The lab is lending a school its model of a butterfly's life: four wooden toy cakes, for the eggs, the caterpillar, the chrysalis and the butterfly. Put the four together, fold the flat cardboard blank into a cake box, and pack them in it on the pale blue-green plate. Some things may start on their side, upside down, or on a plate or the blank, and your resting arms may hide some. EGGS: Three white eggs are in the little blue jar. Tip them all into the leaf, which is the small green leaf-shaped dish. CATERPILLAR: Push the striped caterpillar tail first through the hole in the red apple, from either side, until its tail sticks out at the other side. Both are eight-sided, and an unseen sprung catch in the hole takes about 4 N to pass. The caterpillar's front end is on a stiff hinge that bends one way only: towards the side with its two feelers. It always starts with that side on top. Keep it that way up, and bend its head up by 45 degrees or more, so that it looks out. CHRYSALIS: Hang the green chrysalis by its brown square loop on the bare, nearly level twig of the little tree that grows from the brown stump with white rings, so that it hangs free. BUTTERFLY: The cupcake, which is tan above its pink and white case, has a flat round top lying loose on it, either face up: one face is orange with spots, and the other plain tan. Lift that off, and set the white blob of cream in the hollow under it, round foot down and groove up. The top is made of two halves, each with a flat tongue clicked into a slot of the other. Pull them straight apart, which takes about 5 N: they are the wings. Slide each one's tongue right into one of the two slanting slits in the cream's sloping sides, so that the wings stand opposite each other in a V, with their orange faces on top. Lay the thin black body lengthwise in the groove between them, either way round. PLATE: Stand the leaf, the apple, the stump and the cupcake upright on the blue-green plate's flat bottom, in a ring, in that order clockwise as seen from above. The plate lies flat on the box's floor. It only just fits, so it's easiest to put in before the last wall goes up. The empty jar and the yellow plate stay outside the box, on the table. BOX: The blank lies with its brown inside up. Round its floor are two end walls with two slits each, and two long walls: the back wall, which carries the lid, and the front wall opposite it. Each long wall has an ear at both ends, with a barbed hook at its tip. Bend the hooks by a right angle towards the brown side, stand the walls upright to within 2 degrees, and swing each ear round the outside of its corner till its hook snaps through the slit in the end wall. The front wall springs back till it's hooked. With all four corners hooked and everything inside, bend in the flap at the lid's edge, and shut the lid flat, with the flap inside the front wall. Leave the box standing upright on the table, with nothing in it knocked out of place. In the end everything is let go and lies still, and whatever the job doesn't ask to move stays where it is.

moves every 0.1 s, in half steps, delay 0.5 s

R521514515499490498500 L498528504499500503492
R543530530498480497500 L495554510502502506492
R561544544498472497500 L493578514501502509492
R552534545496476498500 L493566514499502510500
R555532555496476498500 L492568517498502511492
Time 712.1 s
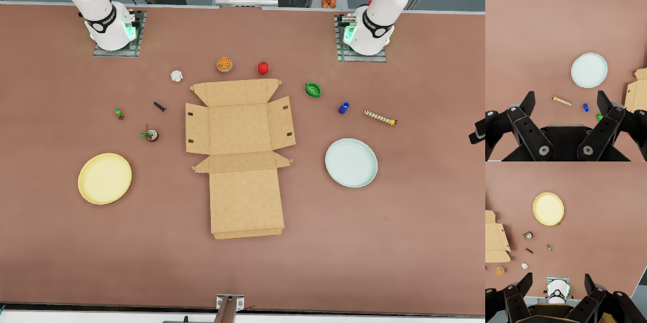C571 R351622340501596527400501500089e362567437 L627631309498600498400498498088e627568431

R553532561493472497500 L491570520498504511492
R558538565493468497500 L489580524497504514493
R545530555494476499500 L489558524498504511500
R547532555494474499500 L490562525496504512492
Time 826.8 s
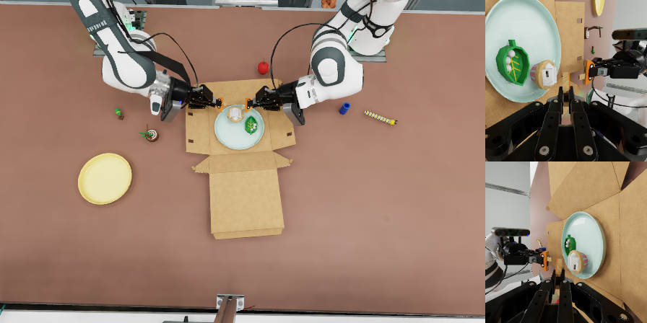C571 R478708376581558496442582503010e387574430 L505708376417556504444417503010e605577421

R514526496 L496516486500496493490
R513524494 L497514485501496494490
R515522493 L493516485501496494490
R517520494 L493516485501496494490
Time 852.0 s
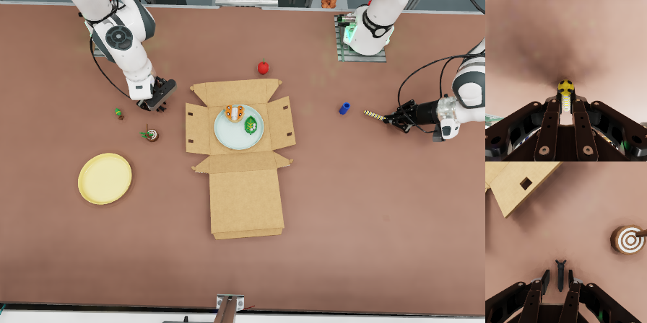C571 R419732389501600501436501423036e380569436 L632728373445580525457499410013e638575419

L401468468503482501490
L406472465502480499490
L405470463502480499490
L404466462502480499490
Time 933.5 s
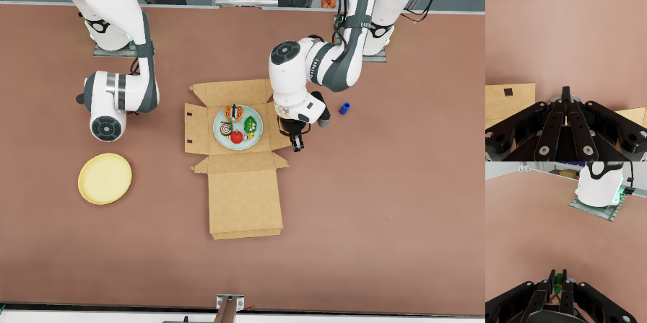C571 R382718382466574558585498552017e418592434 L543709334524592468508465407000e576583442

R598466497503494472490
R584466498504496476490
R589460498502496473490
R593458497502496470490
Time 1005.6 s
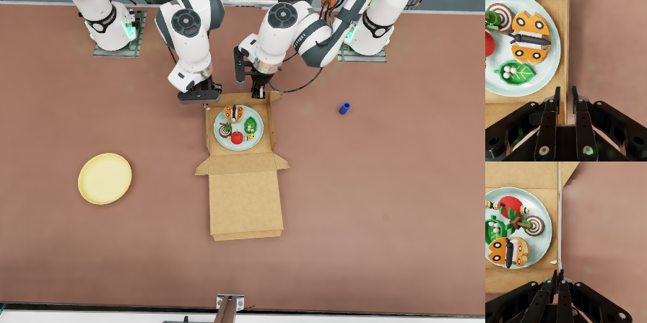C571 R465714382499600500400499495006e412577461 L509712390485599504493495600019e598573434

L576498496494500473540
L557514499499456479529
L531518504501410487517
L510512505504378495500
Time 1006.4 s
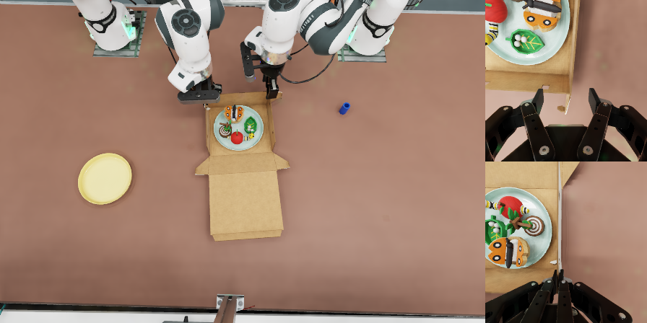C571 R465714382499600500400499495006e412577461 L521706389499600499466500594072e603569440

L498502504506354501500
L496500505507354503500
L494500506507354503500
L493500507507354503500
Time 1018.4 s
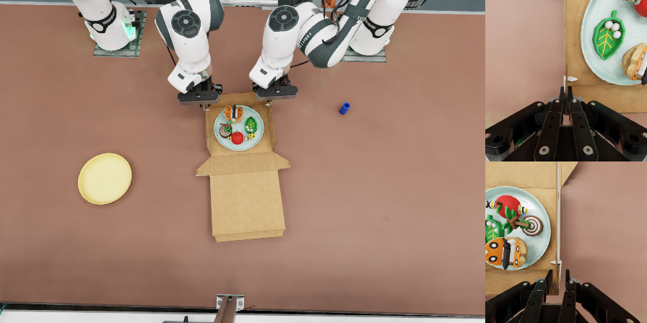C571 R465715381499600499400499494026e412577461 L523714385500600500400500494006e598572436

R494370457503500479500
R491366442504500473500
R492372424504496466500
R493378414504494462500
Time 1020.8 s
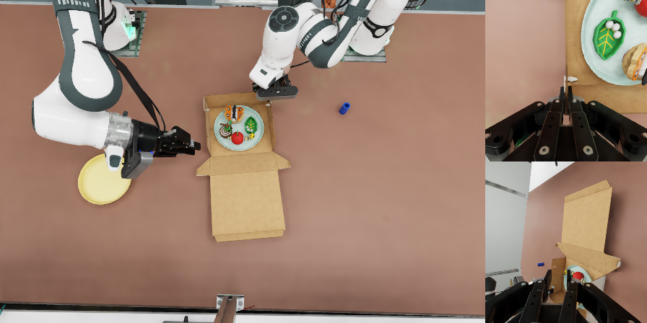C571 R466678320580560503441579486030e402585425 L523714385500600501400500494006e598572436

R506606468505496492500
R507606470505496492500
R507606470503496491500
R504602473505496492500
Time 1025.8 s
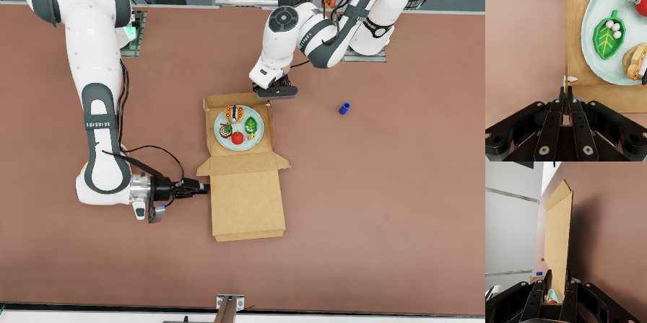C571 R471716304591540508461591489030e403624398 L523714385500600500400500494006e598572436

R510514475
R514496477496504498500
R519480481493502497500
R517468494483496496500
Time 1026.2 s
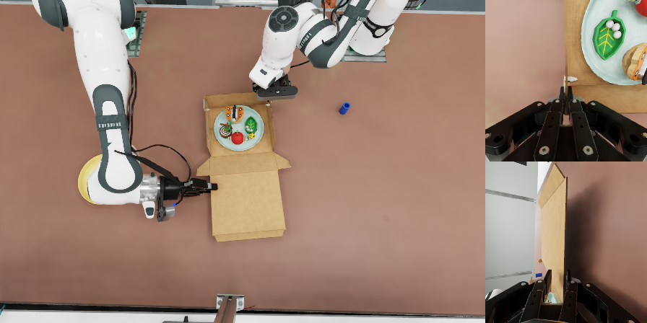C571 R476720305591542509459591493030e404627399 L523714385500600500400500494006e598572436

R512458504475492497500
R507452515467488497500
R503446527465486497500
R500444538465486497500
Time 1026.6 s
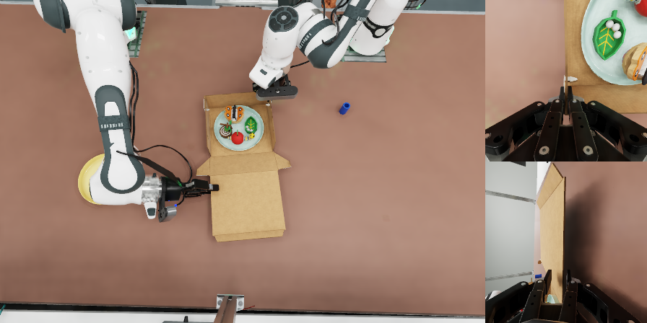C571 R477719304591541508459591492030e404627399 L523714385500600500400500494006e598572436

R500444545465484497500
R500446552465484497500
R500450555465484497500
R499454558465482497500
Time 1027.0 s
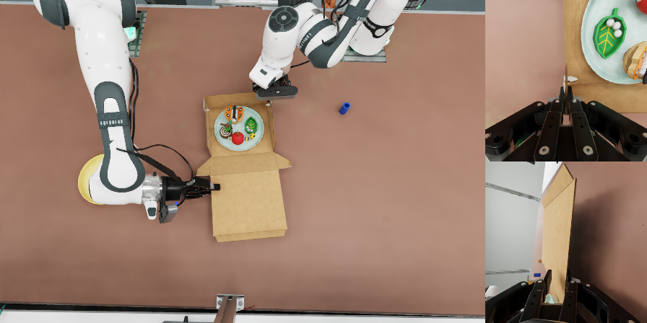C571 R478715304591541507461589478030e405623400 L523714386500600500400500494006e598572436

R498456560465482497500
R498458563465482497500
R499460565463482498500
R497462566463480498500
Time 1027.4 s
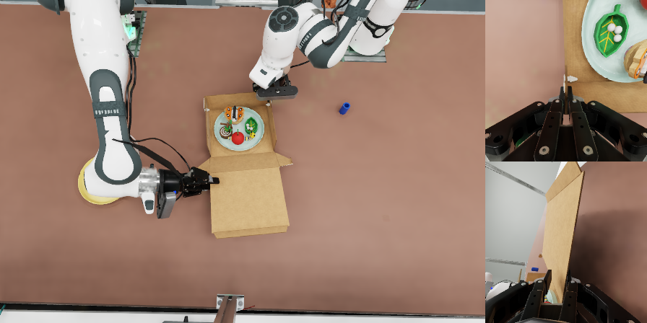C571 R477709308591541506464585462030e406617403 L523715386500600501400500494006e598572436

R498464568463480498500
R498468568466480498500
R498472568466480498500
R498476568466480498495
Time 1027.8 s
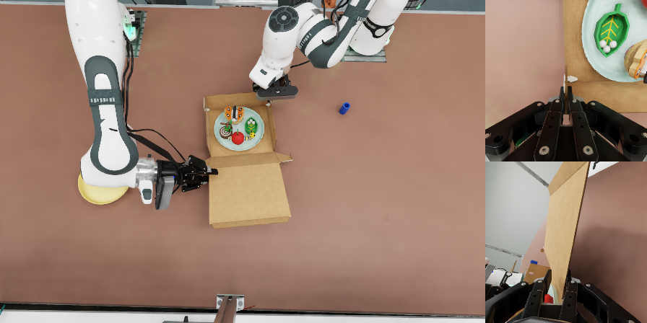C571 R477705313591541506469578446030e407609407 L523715386500600501400500494006e598572436

R500478567467480500495
R499480562469482501494
R502482558474484500500
R502484556477484501500
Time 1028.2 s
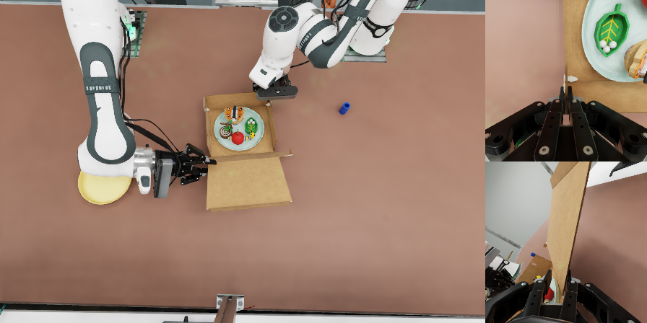C571 R476701320591540505475566430030e408602412 L523715386500600501400500494006e598572436

R503486553477484501500
R503488553477484501500
R502488551477484501500
R503490553477484501500
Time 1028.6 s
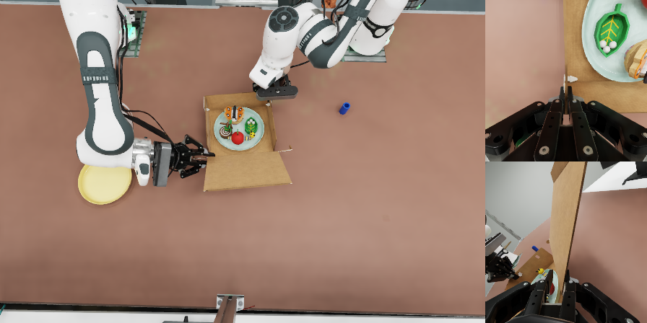C571 R475700325591540505479557421025e408598415 L523715386500600501400500494006e598572436

R502490551477484501500
R503490553477484501500
R503490553477484501500
R505490544481488500500
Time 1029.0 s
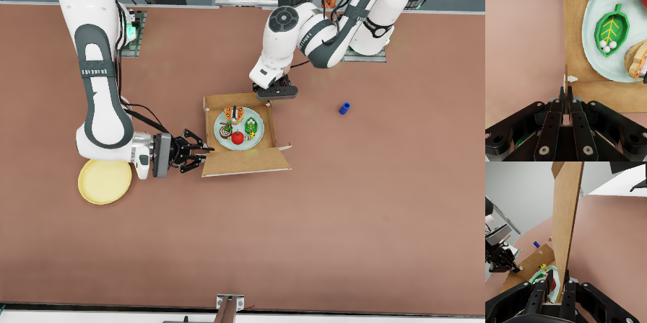C571 R474699330592540505484548414024e407595418 L523715386500600500400500494006e598572436

R507490536487490501500
R507490529491492501500
R508490523494492502500
R510490522496492500500
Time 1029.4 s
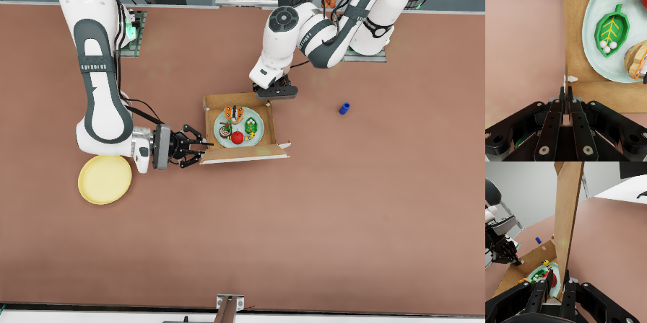C571 R474700334591540505488539409024e407593419 L523715386500600500400500494006e598572436

R510490522496492500500
R509492513498494501500
R506494498503498501500
R503496486506500501500
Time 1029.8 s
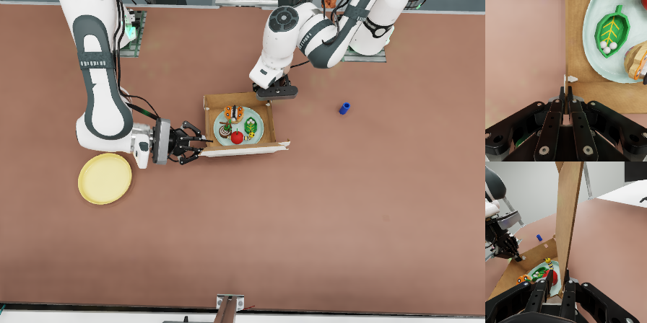C571 R473700335591541505488537408024e407592421 L523715386500600500400500494006e598572436

R502498477510502501500
R474486474508502502500
R447474472507500500500
R436470475
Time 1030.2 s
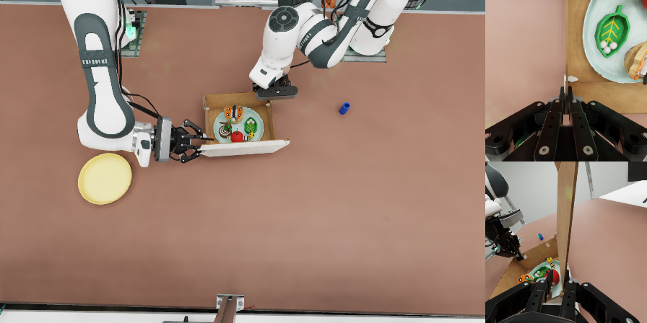C571 R474699336591541506490536407024e407592421 L523715386500600500400500494006e598572436

R426464477502502503500 L503504505
R423464483501504509500 L507506507
R443478496496508524518 L507506507
R465490508492510536518 L507506507
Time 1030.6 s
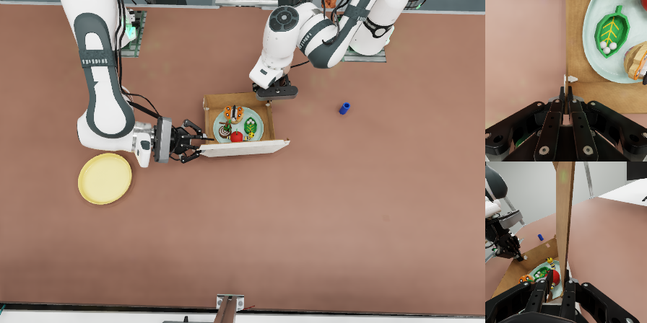C571 R472699336591542507489538408024e406591421 L522714385499600500400499494006e598572436

R486498516487512546529 L507506507
R498500523485512550518 L507506507
R500500522485514550523 L507506507
R493500519485514550514 L507506507
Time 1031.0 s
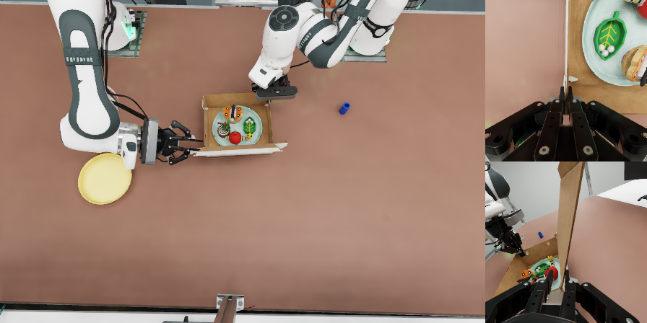C571 R463696334589545506488536408024e404588423 L522714385499600500400499494006e598572436

R487504513485514550519 L506504506
R484510508485514550509 L503504505
R494522502486512545507 L502502503
R503530493486512537500
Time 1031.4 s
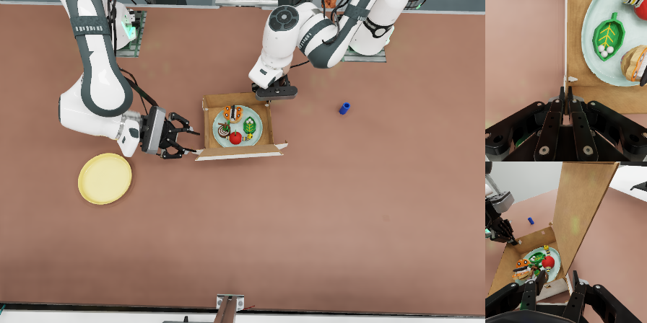C571 R464697338573568497475522406059e404581434 L522714385499600500400499494006e598572436

R506532487489510531500
R506528472492508522500
R507522462495508515500
R509514454497508509500
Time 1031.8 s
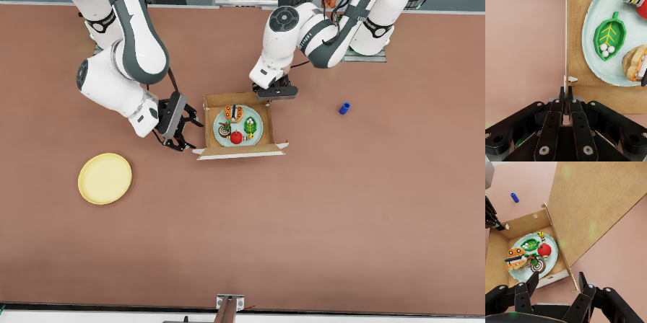C571 R464700343554583488467508406073e407578443 L523714385500600500400500494006e598572436

R514508451494508506500
R516506451496506505500
R519506455496506505500
R522508457498506504500
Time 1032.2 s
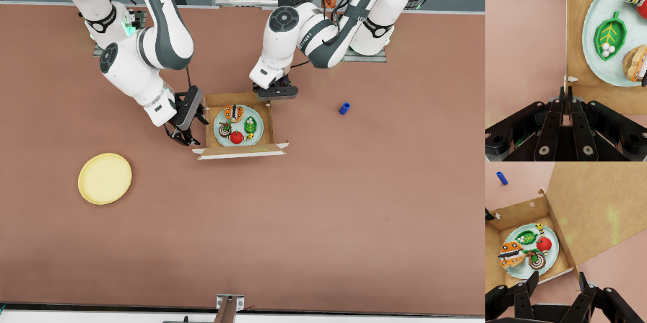C571 R466704346546588486466503406073e410578446 L523714385500600500400500494006e598572436

R520508461498506504500
R515508464498506504500
R509506466e515518483
R506504465e511516484
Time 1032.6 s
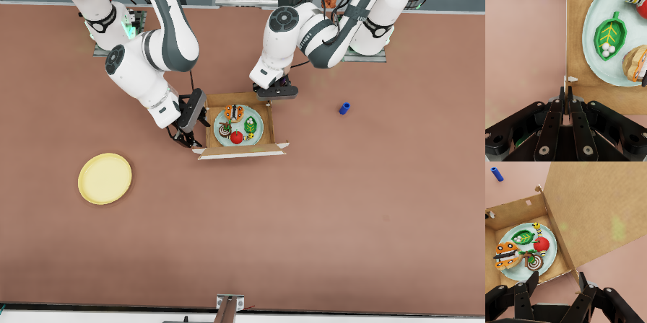C571 R468705344545588485465501406073e412580446 L523714385500600500400500494006e598572436

R504504466
R503502465
R502502466
R501504476
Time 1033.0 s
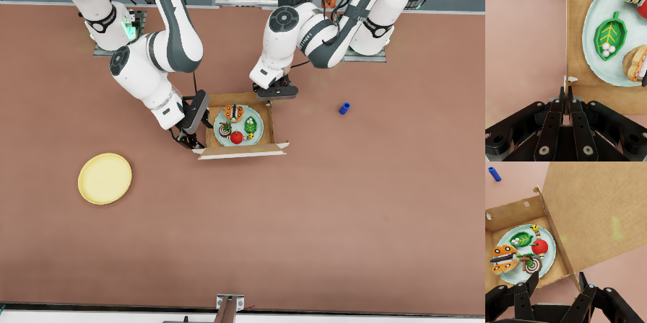C571 R470706344544588484465501406073e414582446 L523714385500600500400500494006e598572436

R500506486
R501504497
hold
R500498504
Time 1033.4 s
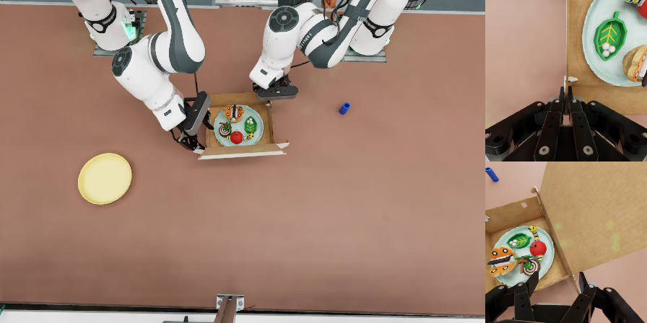C571 R470705340544588483463500407073e414583445 L523714385500600500400500494006e598572436

R500496504
R499496503
R499496503
R500496504
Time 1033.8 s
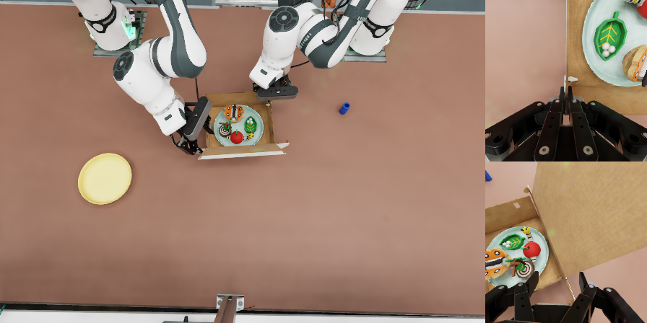C571 R470706339543589482463499407073e415584444 L523714385500600500400500494006e598572436

R500496504
R500496504
R500496504
R500496504
R500496504
R500496504
R499496503
R499496503
R498496504
R497498502
R495500503
R495502503
R495502503
hold
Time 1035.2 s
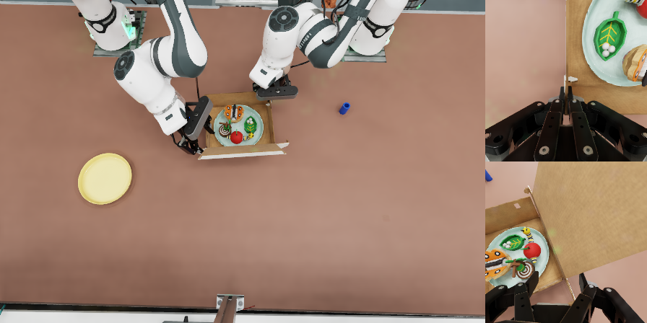C571 R471706339543589482463499407072e415584444 L523714386500600500400500494006e598572436

hold
hold
hold
hold
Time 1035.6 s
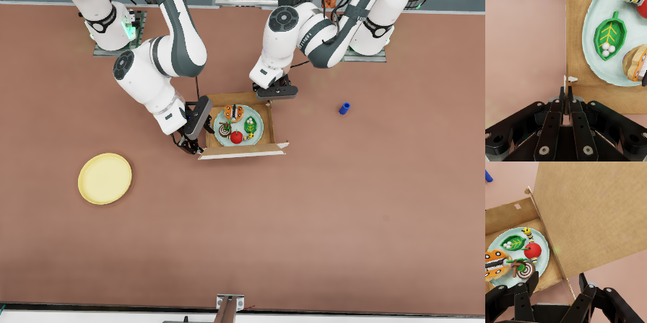C571 R470706339543589482463500407072e415583444 L523714386500600500400500494006e598572436

R493506500499484498500 L500502500
R487512501501468497500
R482518505502454496500 L500506500
R477520501503448493500 L500506500
R479520497501446494500 L500506500
R487518494500444493500 L500506500
R494520494500444493500 L500506500
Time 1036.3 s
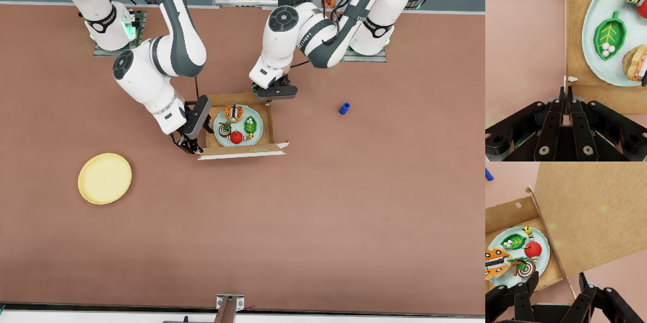C571 R469707340544589485470499405072e414583443 L523714385500600500400500494006e598572436

R496524493501444494500 L500506500
R499532491501446494500 L500506500
R502540492501448497500 L500506500
R515544493501462497500 L500504500
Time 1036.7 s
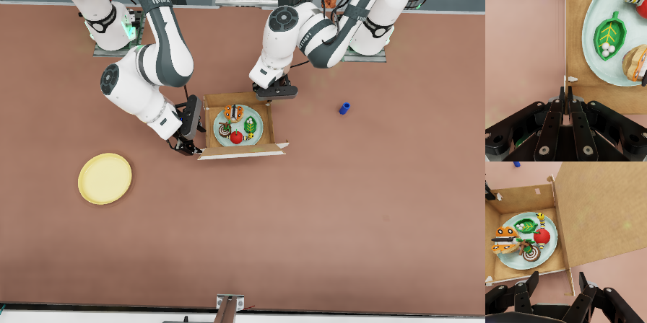C571 R464709342547588498496500400072e412584438 L523714385500600500400500494006e598572436

R526544495500476500500
R527538494500486500500
R522530500502490499500
R514522503502494499500
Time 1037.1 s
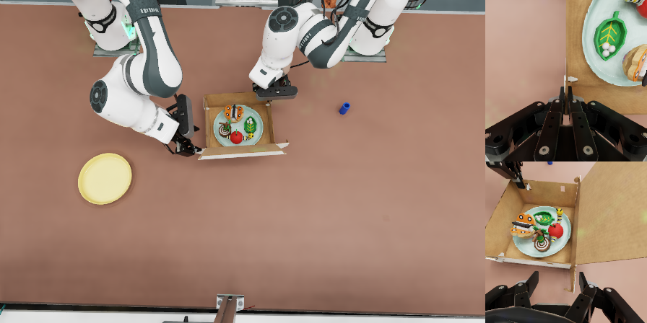C571 R462709343549587510519500402072e411585435 L523715386500600501400500494006e598572435

R508518502
R509518506
R509518511
R509518513
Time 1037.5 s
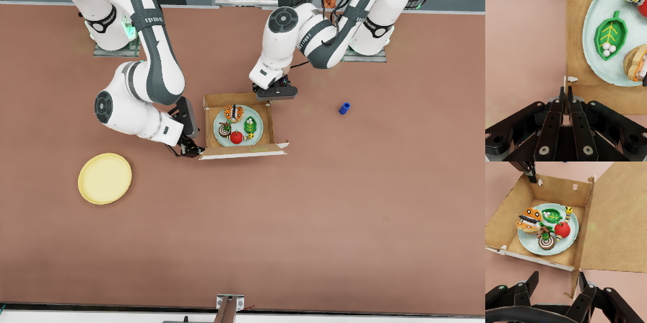C571 R464712344547587513527500404072e412587432 L523715386500600501400500494006e598572435

R509518518
R509518521
R507518526
R507518526
R507518526
R508516523
R510514522503494498500
R510512520
R510508515
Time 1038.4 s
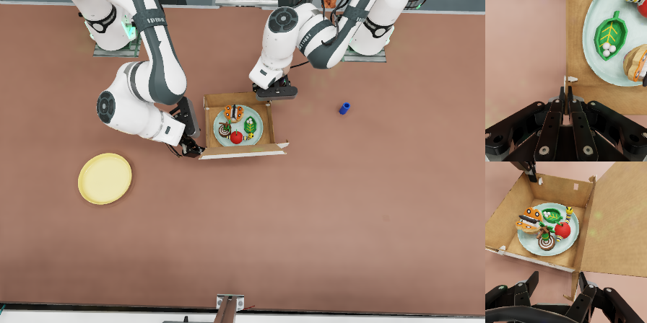C571 R464713344547587513527499404073e413587432 L523715386500600501400500494006e598572435

R509506511
R507504507
R508502505
R508502505
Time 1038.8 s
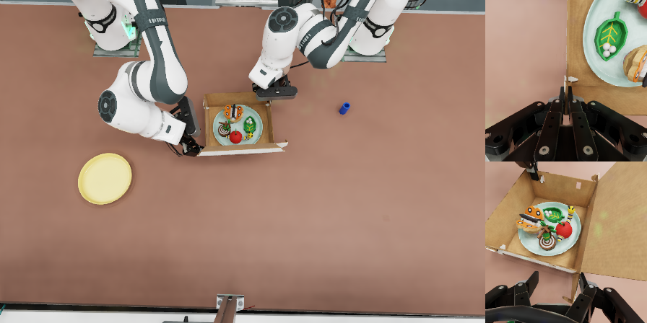C571 R464714346547587514529500404073e413587433 L523715386500600501400500494006e598572435

R508502505
R508502505
R508502505
R508502505
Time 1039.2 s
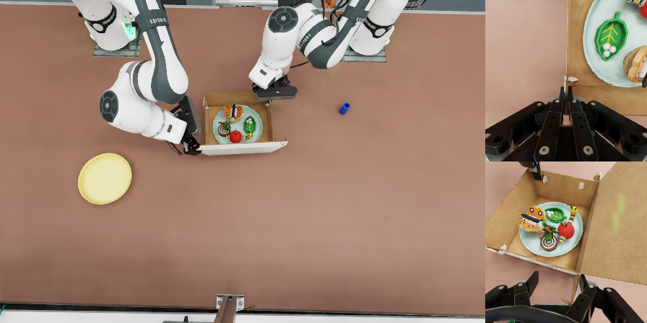C571 R464714347547587514530500405073e413587433 L523715386500600501400500494006e598572435

R508502505
R508502505
R508502505
R507502503
R507502503
R507502503
R507502503
R507502503
R507502503
R498500494501502497500
R489498486
R485488476501508497500
R481476470501514497500
R486466466501528497500
R493456464500542500500
R501452461498552501500 L504502502
R507452462495558503500 L504502502
R511460465495560503500 L504502502
R510466467495562503500 L504502502
